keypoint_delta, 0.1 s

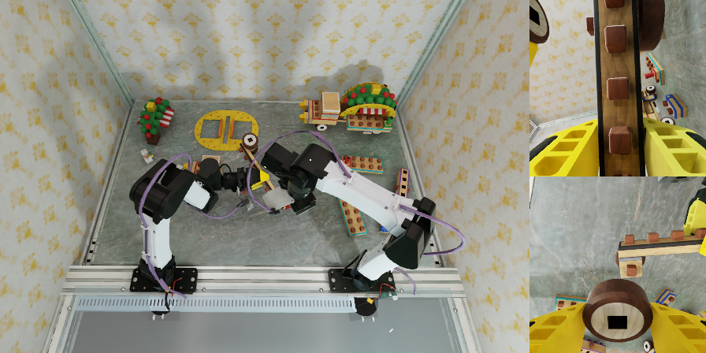R 91 749 357, 0 98 19, -47 -17 87, 51. L 7 824 459, 100 1 8, -3 97 24, 31. Camera 954, 1 87 49, 100 -1 0

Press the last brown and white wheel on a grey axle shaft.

R493502512474493544517504473 L500500500501470493499530508
